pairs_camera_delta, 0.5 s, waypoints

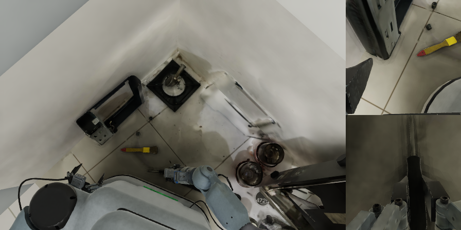R -41 291 1315, -58 10 81, 5 -99 15, 16. L -329 221 1071, 26 -53 81, 93 37 -6, 101. Camera 1358, 0 -16 -99

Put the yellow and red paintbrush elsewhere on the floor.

R: position x=-1 y=-2 z=-1 grip=+29 | L: rotation rx=-0.1 ry=-0.1 rz=+0.0
